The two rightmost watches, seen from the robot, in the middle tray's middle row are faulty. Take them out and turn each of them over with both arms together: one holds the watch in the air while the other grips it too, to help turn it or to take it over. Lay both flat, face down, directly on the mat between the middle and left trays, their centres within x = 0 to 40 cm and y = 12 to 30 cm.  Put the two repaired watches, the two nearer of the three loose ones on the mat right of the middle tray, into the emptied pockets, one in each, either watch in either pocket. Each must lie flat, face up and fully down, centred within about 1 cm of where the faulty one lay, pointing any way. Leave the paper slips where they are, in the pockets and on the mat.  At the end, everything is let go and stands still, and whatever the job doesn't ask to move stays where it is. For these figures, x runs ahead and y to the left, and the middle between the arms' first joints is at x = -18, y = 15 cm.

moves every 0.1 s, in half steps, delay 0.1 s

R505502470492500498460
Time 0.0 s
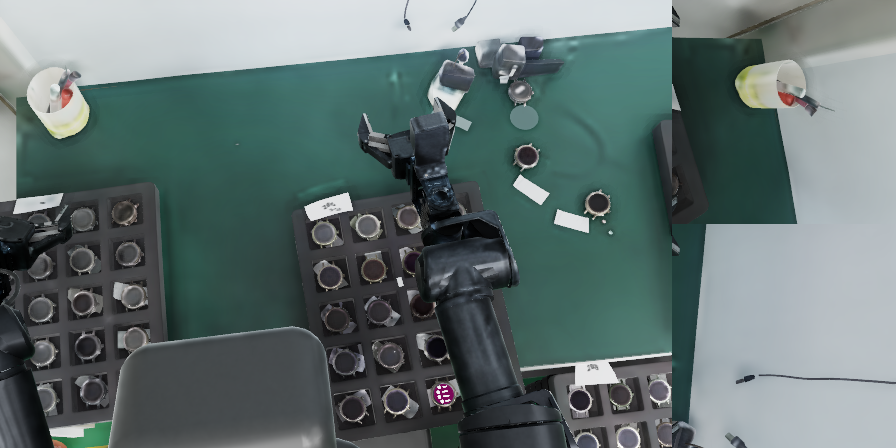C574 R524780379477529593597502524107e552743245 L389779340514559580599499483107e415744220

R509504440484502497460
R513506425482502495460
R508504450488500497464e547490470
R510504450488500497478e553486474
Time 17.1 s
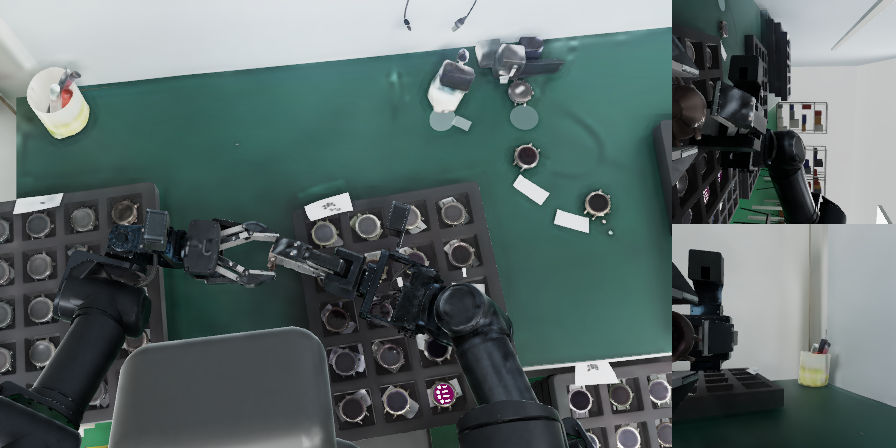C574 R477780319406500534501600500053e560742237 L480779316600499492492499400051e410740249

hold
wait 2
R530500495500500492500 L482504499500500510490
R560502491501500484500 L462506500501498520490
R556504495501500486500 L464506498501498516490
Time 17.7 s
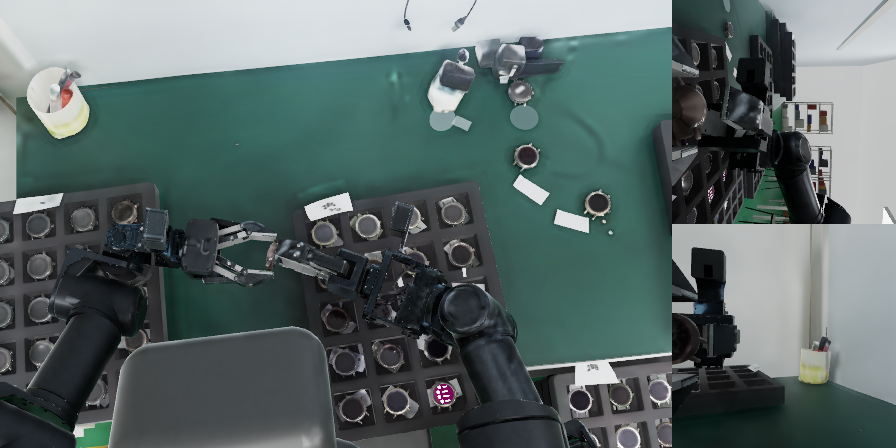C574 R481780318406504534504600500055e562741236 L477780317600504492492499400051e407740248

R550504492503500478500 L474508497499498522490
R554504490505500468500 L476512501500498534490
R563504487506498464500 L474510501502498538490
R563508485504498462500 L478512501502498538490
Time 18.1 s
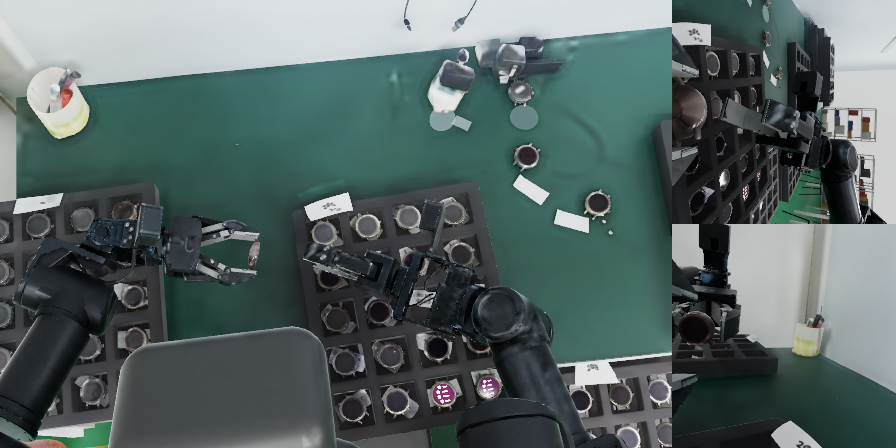C574 R492781317408521534523597503055e570737231 L471782318597525494495497400051e397738245

R563508485504498462500 L480516503500498536490
R561508481506498464500 L482516507500498536490
R559510481506498462500 L486516509502498538490
R559512481504500462500 L488516511502498538490
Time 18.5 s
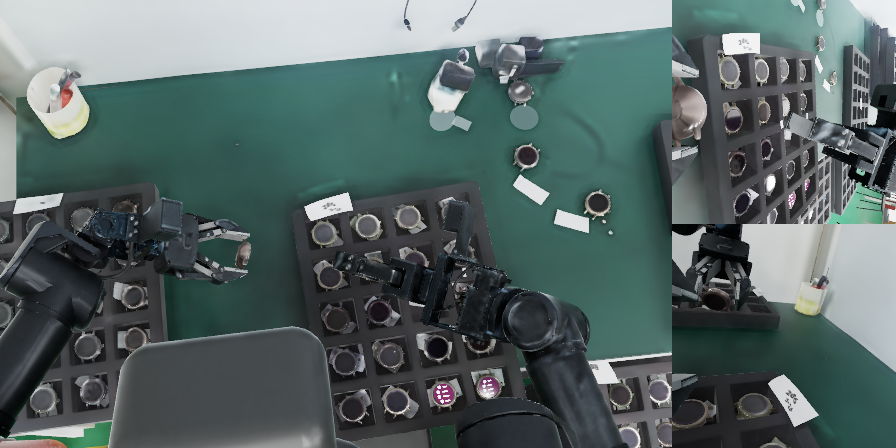C574 R505783314417544535549587507055e579732226 L467787319586551496499495400051e390734244

R559510481504498464500 L489516513502498536490
R559512477504498462500 L491516514502498536490
R559512479504498462500 L491518512502498536490
R557512477504498464500 L495518512502498536490
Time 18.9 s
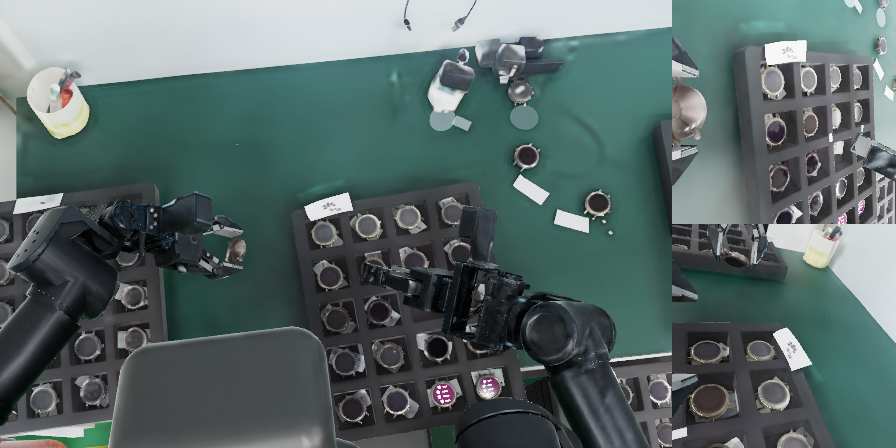C574 R517786311432564536571570509055e584727222 L463792321568573498503495400051e389733248

R559512479506498462500 L496518510500498536490
R559512479504498462500 L498518508500498536490
R557510479504498464500 L498520508500498538490
R557510479504498464500 L500522508500500538490
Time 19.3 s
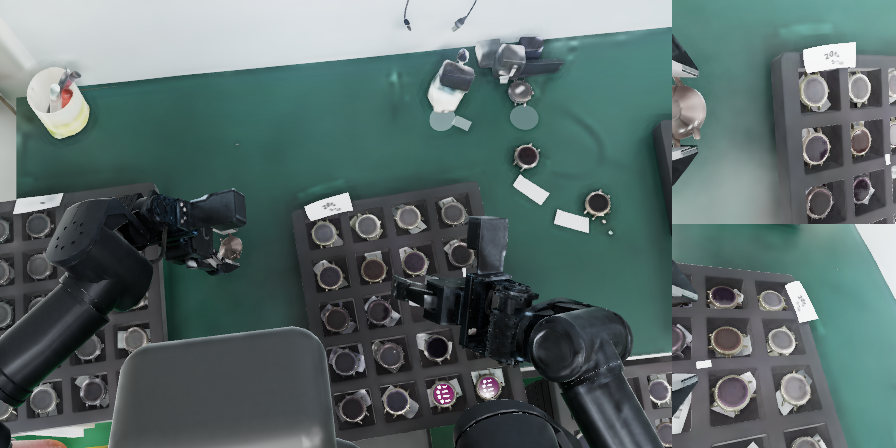C574 R529789307452579539587547512055e589722218 L461797324545589500507496400051e392732254

R557512477504498462500 L500524508502500536490
R557512479504498462500 L498524506500498536490
R555510479504498464500 L498524502500498536490
R549510480503498468500 L500522504500500534490
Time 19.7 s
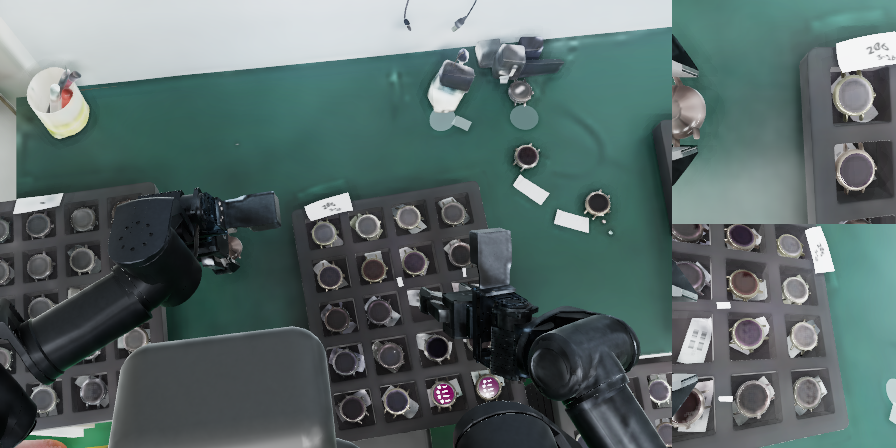C574 R542791304476588542597520514055e591718215 L459802325519598500510498401051e400731263

R531506485501498480500 L502516502499500524490
R524506489501498488500 L502520504501500512490
R526506489500498490500 L498526502500500506490
R524504489500500494500 L498526500
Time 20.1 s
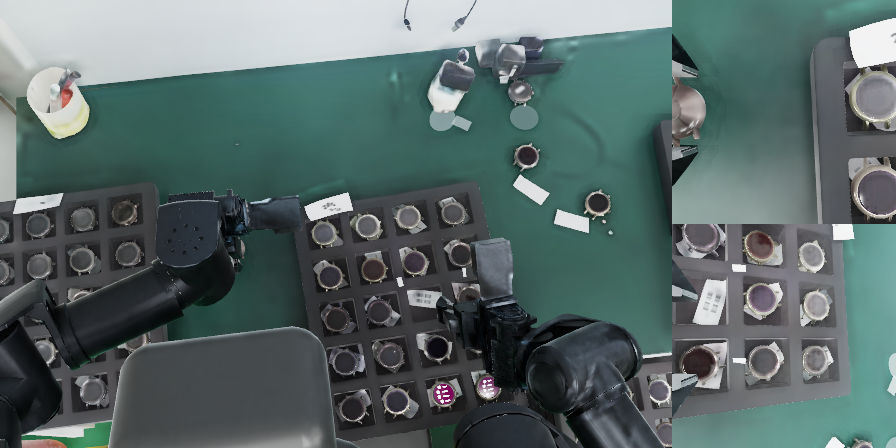C574 R549792301488590543599506515055e592716213 L459807326505600500511500401051e407731268

R522502495502500494500 L502522496500500504490
R518504493 L500518496
R514502495500500496500 L502516498
R516502495 L500516498498500502490
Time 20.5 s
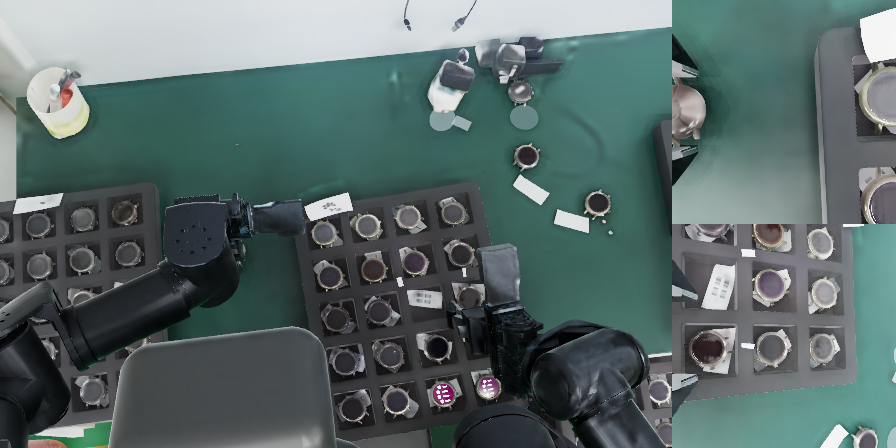C574 R553793300491590543599503515055e594714212 L459811326502600501511501401051e410731268

R514502497500500496500 L502514498
R516502497502500494500 L502514498500500502490
R510502498 L500510498
R504500498 L502506498
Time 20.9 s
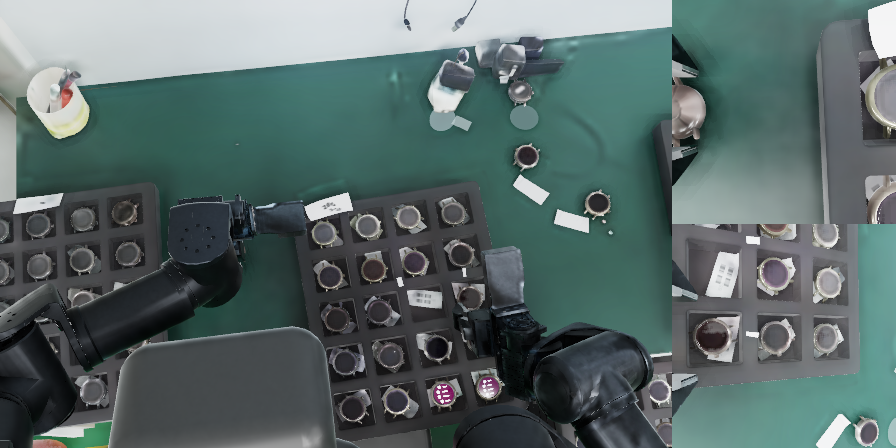C574 R555794299494590544599500515055e594713211 L459813326501600500511500401051e411732268

L502506498
L500506498
L500504496
L500504496
L502504498
L502504498
L500504498
L500504498
L500504496
L500504496
L502504498
L502504498
R497522520500500500483 L500504498500500502516
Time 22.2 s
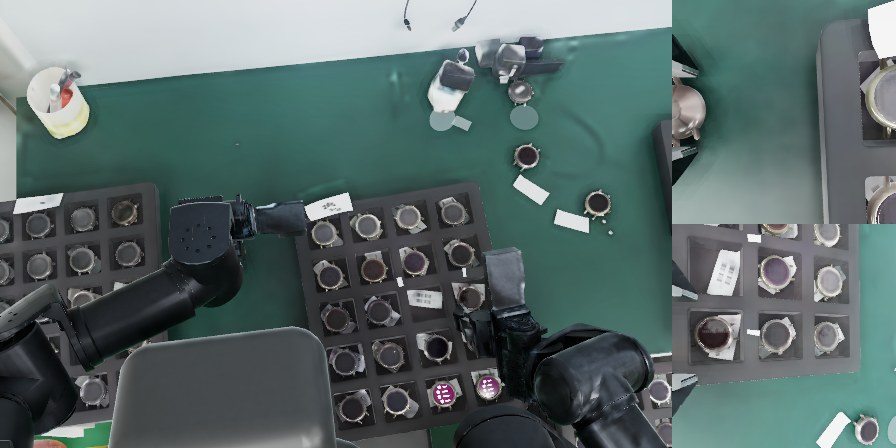C574 R556794299494590544599499515055e594713211 L459813326501600500511500401051e411732268

R494546538498500500483 L500504498500500502516
R490554550500500500488 L500504498500502500513
R492532536
R491518516 L500476498
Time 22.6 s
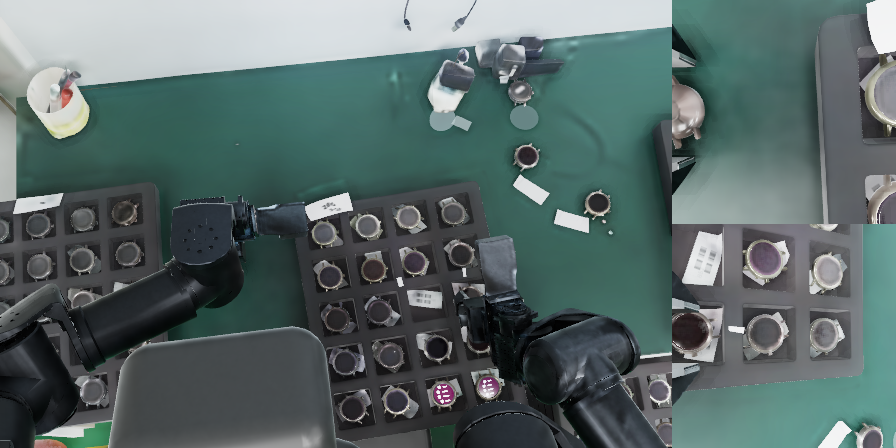C574 R555801305494590543599499515039e592718217 L459814326501600500511500401065e411732268

R494518506 L500450498
R494520502 L488440503
R494516500 L478446503
R496512500 L476456501
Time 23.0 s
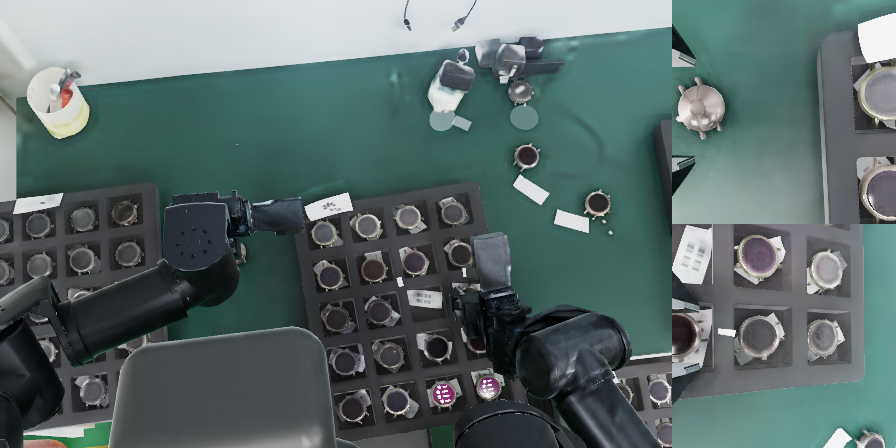C574 R554805307494590544599499515039e591720219 L458805325501600500511500401066e407730269

R496510500 L482466501
R496508500 L484472501
R496506500 L488480503
R498510500 L494490502
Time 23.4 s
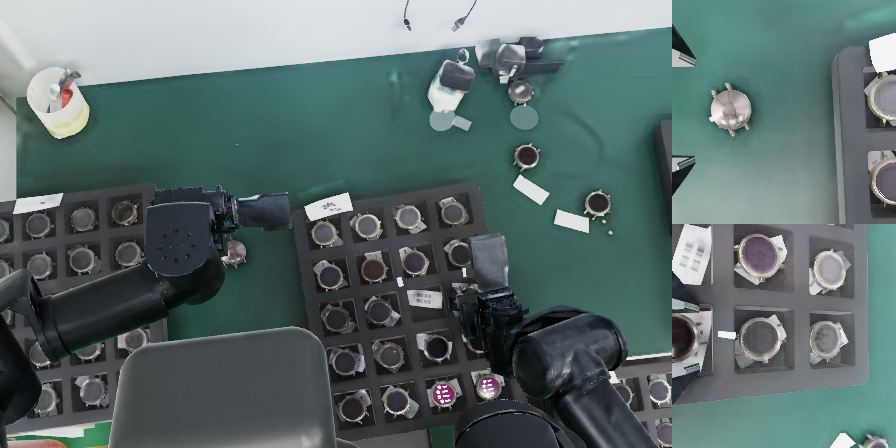C574 R554806307494590544599499515039e591721219 L454798325501600500511500401066e402727270

R498514500
R504510500
R510506500
R510504498
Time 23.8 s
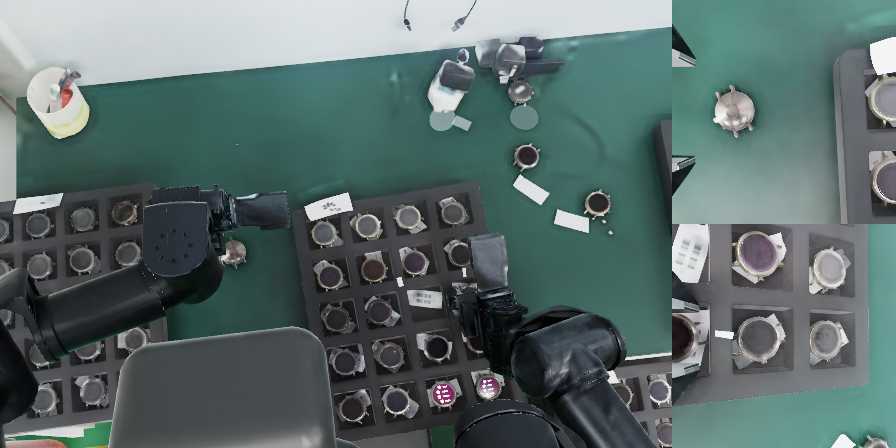C574 R554807308494589544599500515039e590721220 L454797325501600500511500401066e401727270

R510504498
R508504498
R506502498
R506502498
R506502498 Le506508494
R506500498 Le506508492
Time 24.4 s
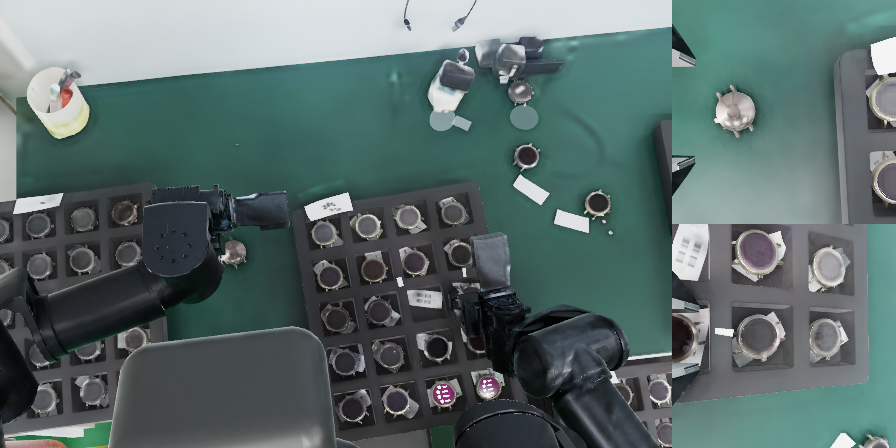C574 R554807308493590544599500515039e591721220 L453797325500600501510501401066e401727270

R502498498 L502504498
R496494498
R494494498
R494496502
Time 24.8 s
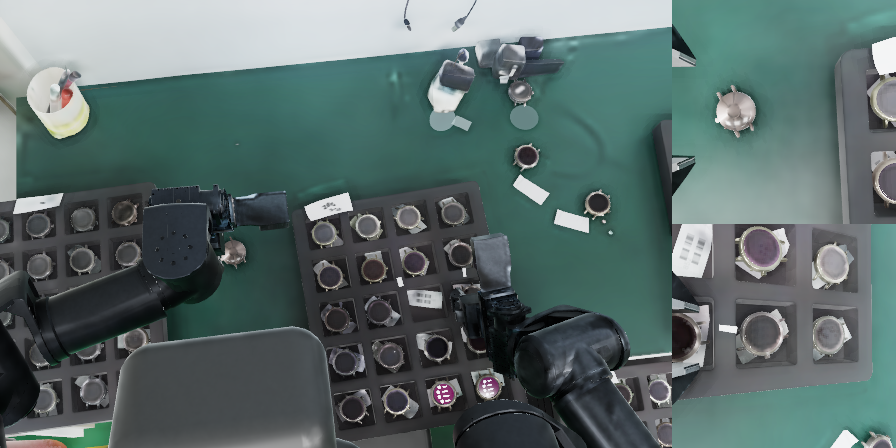C574 R555807307495590543599499515039e591720219 L453797325501600500511500401066e401727270

R494496502
R494496502
R494496502
R494496502
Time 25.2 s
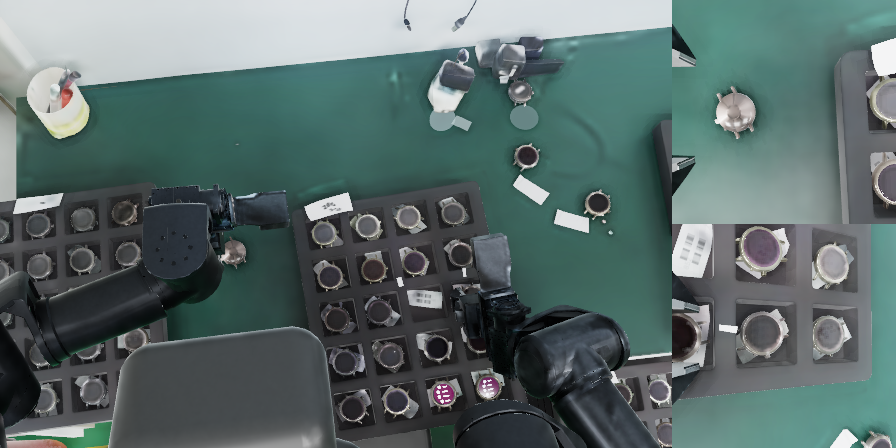C574 R555807307495590543599499515038e591720219 L453797325501600500511500401066e402728270

R496498500
hold
hold
R500502502500500502505
R504504502500500502505
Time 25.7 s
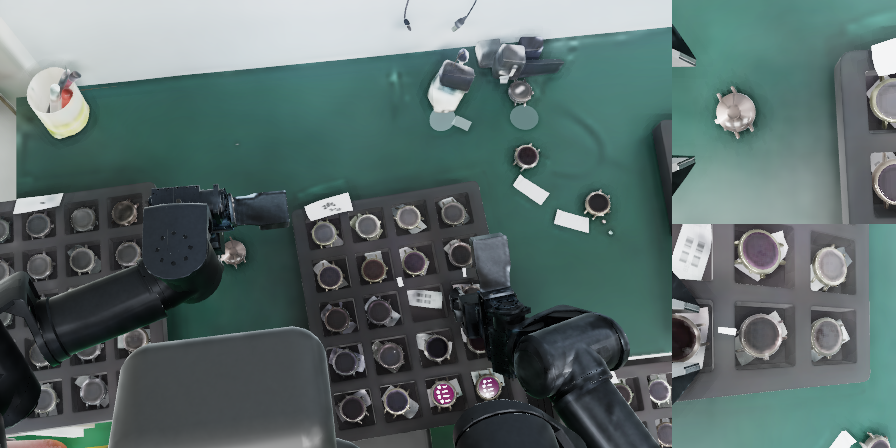C574 R554806307494590544599499515039e591720219 L453797325501600500511500401066e402728269

R506510502
R506514502
R504516500
R504512500
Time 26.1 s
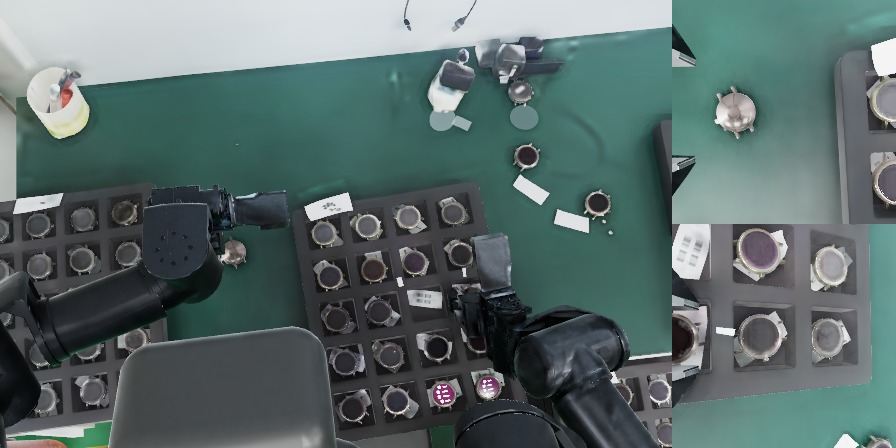C574 R554808307493590544599501515043e591721220 L453797325501600500511500401066e402728269

R504506502
R504502502
R504502502
R504502500
R504502500
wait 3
R502500500500500498489 L500500500500500500509
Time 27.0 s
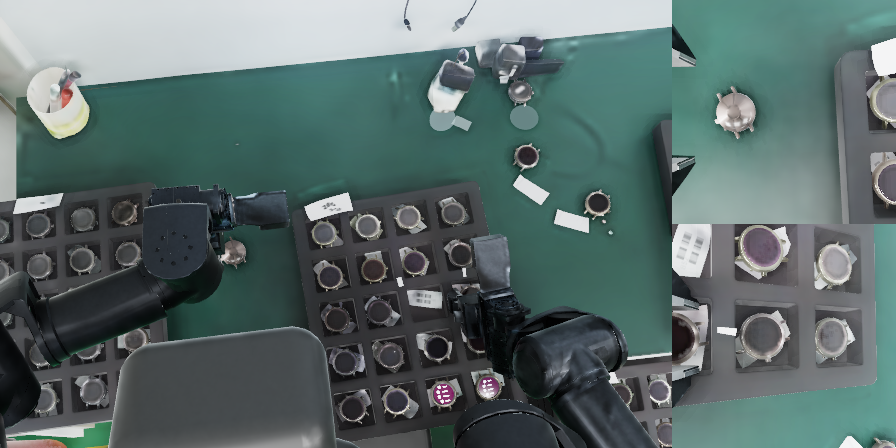C574 R554809307493590544599500515043e590721220 L453797325501600500511500401066e402728269

R502500500500500498489 L500500500500500500509
R500500500498500500492 L500500500500500500506
R500500500498500500492
R500500500500500500492
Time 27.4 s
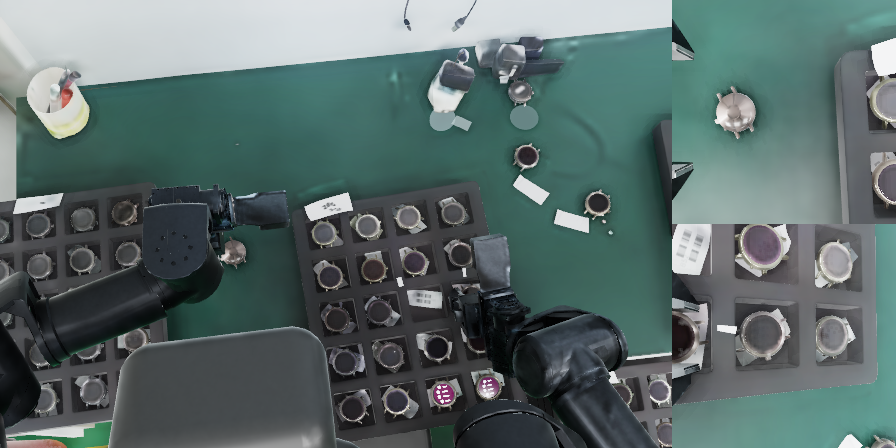C574 R555809307493590543599500515040e590721220 L453797325501600500511500401074e401728269

hold
hold
R498470502 L500492498501500486500
R498440506 L498482498503500474500
R498450508 L492486498503496480500
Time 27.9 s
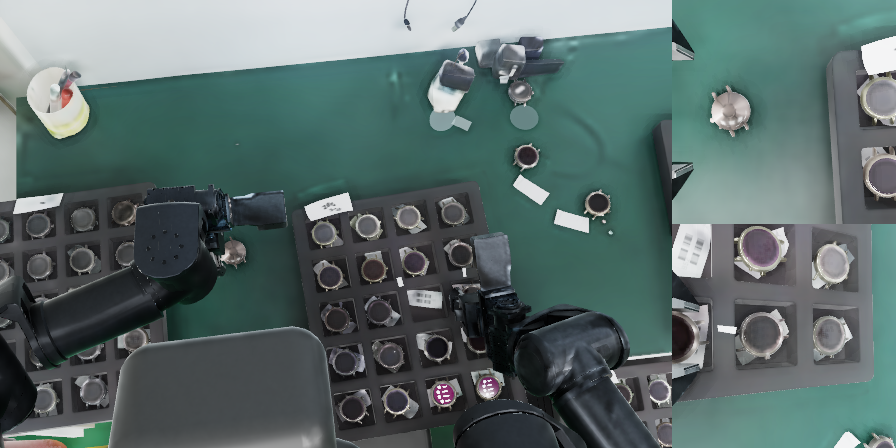C574 R555806307494590543599500515040e591720220 L454796325507600501510500400074e399728267

R490452506501500516490 L496484496503498478500
R480444499495500532490 L500480494503500470500
R472444507496500534490 L492476496503498468500
R458454510498500534490 L496476492502498466500
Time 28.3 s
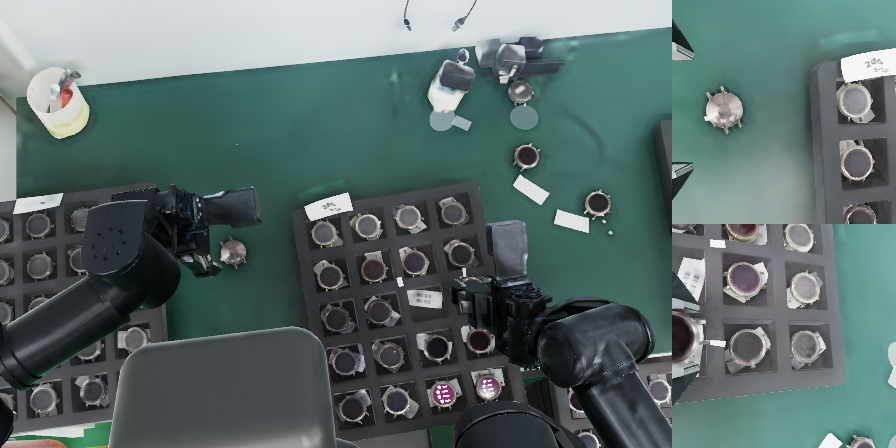C574 R552795308481589541598515514040e593718219 L454792324527596503510500401074e392730259

R443468513498500536490 L498478490504498466500
R437480515496502536490 L497480488504498466500
R433484515496502538490 L501482486502498466500
R431484513496500538490 L501484484503498468500
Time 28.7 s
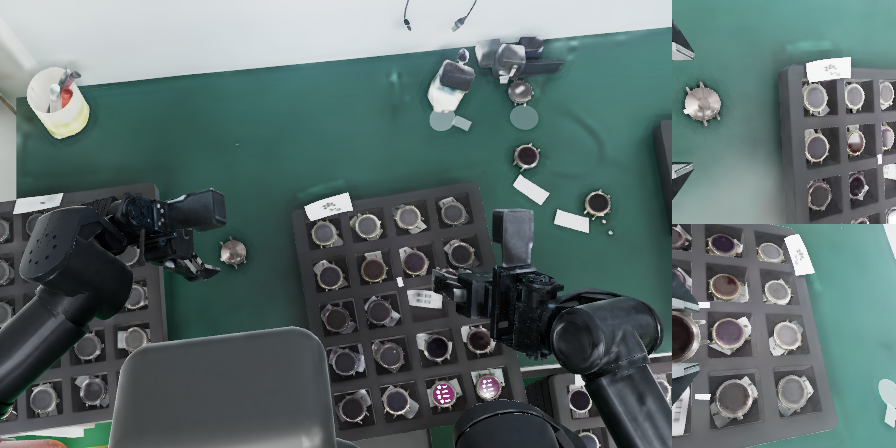C574 R541790310459582539591540513040e592719220 L455787322551586505510500400074e386731248

R431486513496500538490 L505486484503498468500
R431484513498500538490 L507488484503498468500
R431484513496502538490 L509492484503498468500
R429484513496502538490 L511494485503498468500
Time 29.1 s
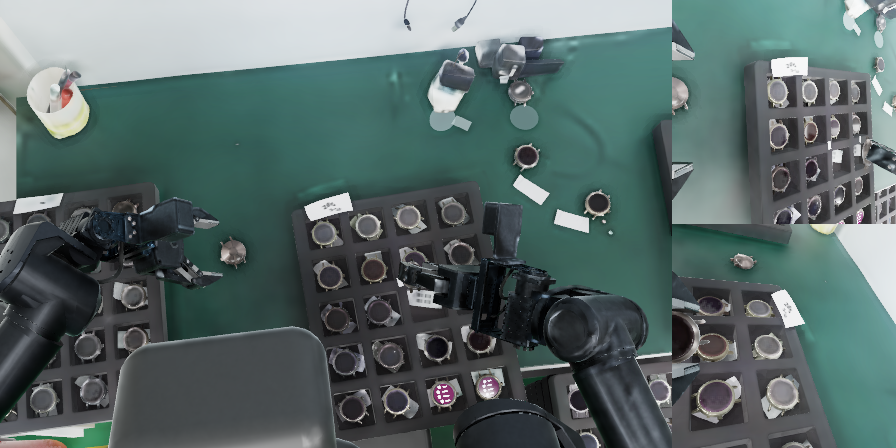C574 R527787312438570536577563511040e588724223 L458783319570571507510500400074e384732239

R429484515496500538490 L516496489502498466500
R429482513496500538490 L518496491502498466500
R431482515496500538490 L518498493501498468500
R431482513496502538490 L520498495503498468500
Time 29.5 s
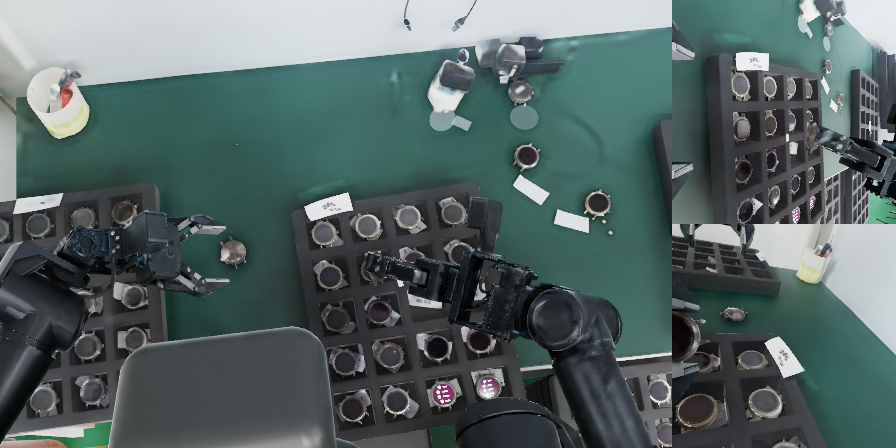C574 R514785315422552535558581508039e583729226 L462781317586550509510500400074e387734233

R431484513496502538490 L522498497502498466500
R428484511496500538490 L524500497500498466500
R428486511496500538490 L524500499500498466500
R428486511496502538490 L524500499502500466500
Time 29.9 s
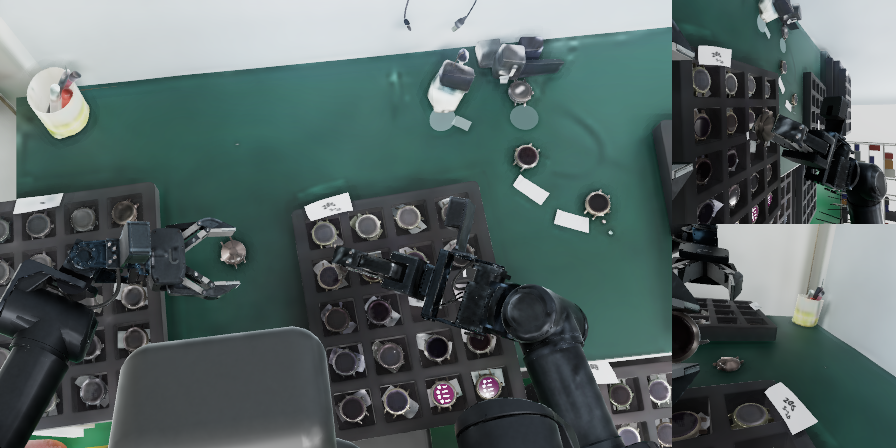C574 R500782317411531534534594504039e575735230 L467780316596527510510500401074e393738232

R430488509496502536490 L522500503503500468500
R438488507497500532490 L518498507503498472500
R454492506499500524490 L512498507501498482500
R464494506499500514490 L518500507500498490500
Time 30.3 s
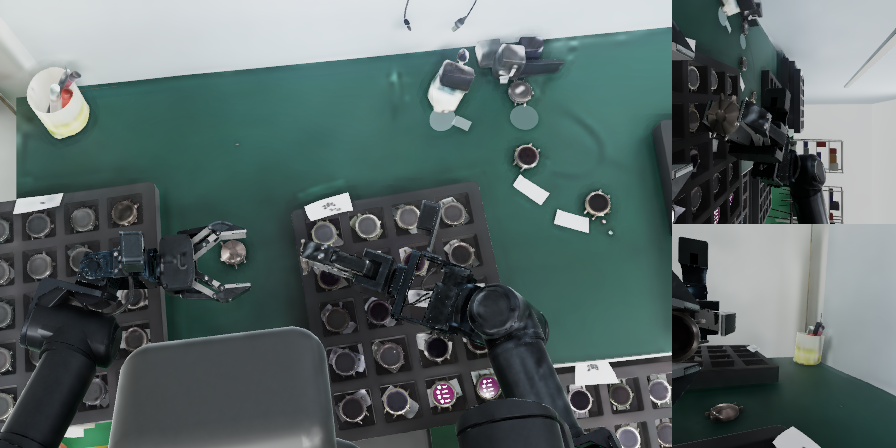C574 R488781318407510534511599501039e567739234 L471779315599505510510500401074e402741235

R466494504498500510490 L524498507
R468492503500500510490 L526498505502500496500
R474492503500500508490 L520498503
R480492503 L518498503
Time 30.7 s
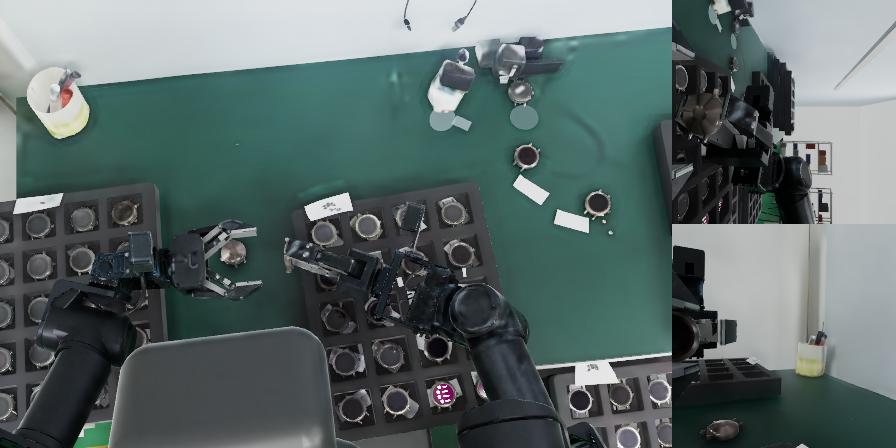C574 R482781318406505534505600500039e563741236 L475779316599501511511500401074e406742237

R482492503500500506490 L514498503
R482494501 L514498503500500498500e495496512
R482494501 L514498503e493496514
R482492503500500506490e502500510 L514502499
